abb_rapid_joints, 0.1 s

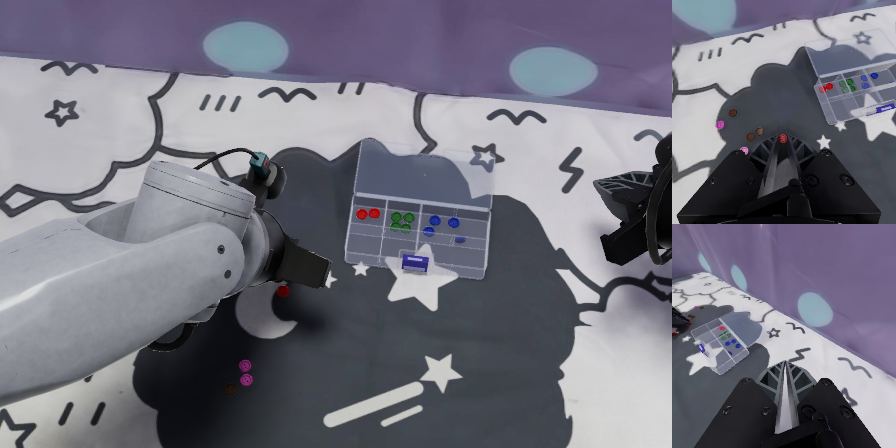R joints -21 -39 -20 -60 80 -3 23, 574 -265 73, 62 48 -62, 61 -79 0, 0. L joints 40 -67 -13 -73 -92 38 40, 519 30 12, 45 -15 -88, -32 -95 0, 10. Camera 89 -54 842, 49 3 -87, 6 -100 0
T_ROB_R: MoveAbsJ [-20.9,-38.5,-20.0,-59.8,80.2,-3.3,23.4], vmax, fine, tool0;
T_ROB_R: g_MoveTo 0.0;
T_ROB_L: MoveAbsJ [40.3,-67.2,-13.3,-73.1,-91.6,38.0,40.0], vmax, fine, tool0;
T_ROB_L: g_MoveTo 9.6;

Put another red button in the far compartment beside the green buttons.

T_ROB_L: g_MoveTo 3.3;
